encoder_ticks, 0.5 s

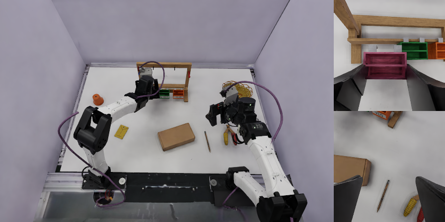R joints 6 54 48 -28 -20 -10, 282 -220 217, 73 41 -54, 46 -89 -6, 86. L joints -30 106 70 1 -17 -22, 461 99 122, 82 -11 -56, -3 -99 15, 64. Camera -149 10 974, 50 0 -87, 1 -100 1
2111,2667,2599,1727,1825,1930,86,1711,3255,2847,2055,1852,1796,64

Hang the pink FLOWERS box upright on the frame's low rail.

2109,2665,2576,1723,1855,1900,87,1712,3320,2879,2061,1785,1856,50
